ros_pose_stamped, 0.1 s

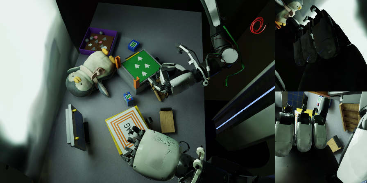R 389 5 106, 46 -41 -79, -65 -76 1, 59, tips 39 114 71, 44 30 77, 24 75 5, 38 73 -10, 51 70 -25. L 437 282 188, 8 -74 -67, 93 -19 31, 36, tips 34 -100 76, 37 -38 78, 22 -73 12, 37 -72 -1, 51 -71 -14. Camera 461 380 678, 1 -46 -89, -100 -2 0
right_pose: {position: {x: 0.3888, y: 0.0047, z: 0.1064}, orientation: {x: 0.886, y: -0.330, z: 0.305, w: 0.116}}
right_gripper: {position: 0.0593}
right_thumb: {thumb_x: 0.0394, thumb_y: 0.1142, thumb_z: 0.0709}
right_index: {index_x: 0.0441, index_y: 0.0301, index_z: 0.0771}
right_middle: {middle_x: 0.0242, middle_y: 0.0750, middle_z: 0.0049}
right_ring: {ring_x: 0.0380, ring_y: 0.0726, ring_z: -0.0098}
right_little: {little_x: 0.0508, little_y: 0.0695, little_z: -0.0252}
left_pose: {position: {x: 0.4372, y: 0.2824, z: 0.1882}, orientation: {x: 0.744, y: 0.532, z: -0.200, w: 0.352}}
left_gripper: {position: 0.0362}
left_thumb: {thumb_x: 0.0343, thumb_y: -0.0998, thumb_z: 0.0756}
left_index: {index_x: 0.0366, index_y: -0.0381, index_z: 0.0783}
left_middle: {middle_x: 0.0220, middle_y: -0.0729, middle_z: 0.0122}
left_ring: {ring_x: 0.0370, ring_y: -0.0720, ring_z: -0.0006}
left_little: {little_x: 0.0514, little_y: -0.0706, little_z: -0.0137}

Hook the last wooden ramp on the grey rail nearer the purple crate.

right_pose: {position: {x: 0.3991, y: -0.0137, z: 0.1166}, orientation: {x: 0.908, y: -0.337, z: 0.237, w: 0.081}}
right_gripper: {position: 0.0672}
left_pose: {position: {x: 0.4372, y: 0.2825, z: 0.1883}, orientation: {x: 0.743, y: 0.532, z: -0.200, w: 0.352}}
left_gripper: {position: 0.0404}
left_index: {index_x: 0.0367, index_y: -0.0387, index_z: 0.0781}
